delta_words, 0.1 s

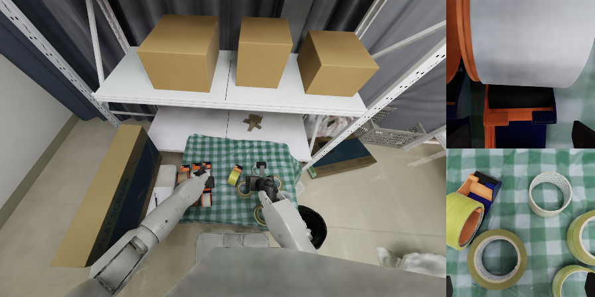R 174 761 261, 0 84 55, 100 1 -1, 89. L -116 939 285, 1 99 13, 100 -2 9, 71. Base. Camera 1007, -1 86 51, 100 1 0

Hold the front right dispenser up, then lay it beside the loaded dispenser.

R right 0 tipaway 0 L left 1 away 2 tipaway 0 close 1 B500500500
